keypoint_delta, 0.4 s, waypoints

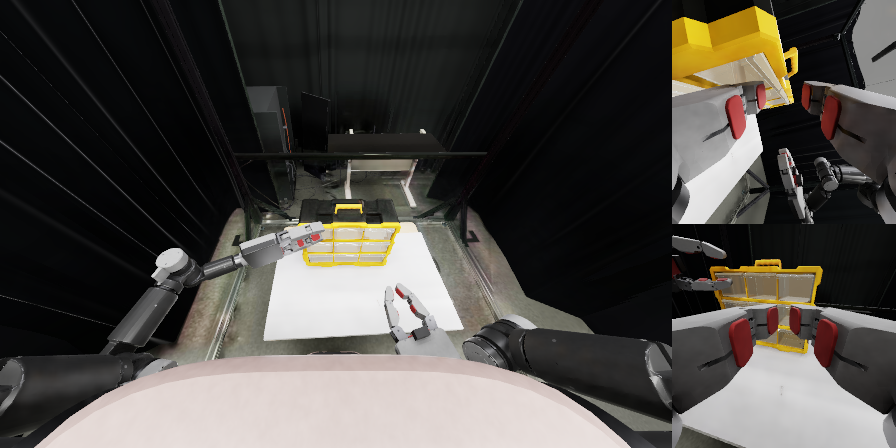R 195 621 257, -26 7 96, 97 0 26, 23. L -55 542 437, 90 3 45, 15 -96 -24, 60. Base. Camera 843, 0 75 66, 100 0 0

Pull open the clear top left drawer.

R500500500496500499505500501 L500493499499506502500497499 B500500500
